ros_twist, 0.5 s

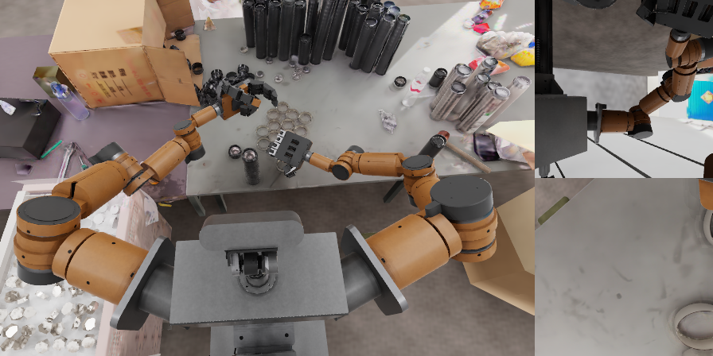R 515 -123 43, 11 -17 -98, -95 -32 -5, 87, tips -93 -67 155, -130 -156 153, -106 -176 150, -37 -90 43, -19 -109 35. L 581 -36 368, -70 -69 18, 44 -62 -65, 79, tips -95 69 154, -123 149 152, -99 169 151, -37 91 43, -18 109 35. Camera -181 -25 1251, 45 -1 -89, -5 -100 -2

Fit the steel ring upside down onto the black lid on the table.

right_twist: {linear: {x: -0.002, y: -0.004, z: -0.007}, angular: {x: 0.00, y: 0.00, z: 0.00}}
right_gripper: {position: 0.086}
right_thumb: {thumb_x: 0.000, thumb_y: 0.000, thumb_z: 0.000}
right_index: {index_x: 0.000, index_y: 0.000, index_z: 0.000}
right_middle: {middle_x: 0.000, middle_y: 0.000, middle_z: 0.000}
right_ring: {ring_x: 0.000, ring_y: 0.000, ring_z: 0.000}
right_little: {little_x: 0.000, little_y: 0.000, little_z: 0.000}
left_twist: {linear: {x: 0.000, y: 0.000, z: 0.000}, angular: {x: 0.00, y: 0.00, z: 0.00}}
left_gripper: {position: 0.078}
left_thumb: {thumb_x: 0.000, thumb_y: 0.000, thumb_z: 0.000}
left_index: {index_x: 0.000, index_y: 0.000, index_z: 0.000}
left_middle: {middle_x: 0.000, middle_y: 0.000, middle_z: 0.000}
left_ring: {ring_x: 0.000, ring_y: 0.000, ring_z: 0.000}
left_little: {little_x: 0.000, little_y: 0.000, little_z: 0.000}
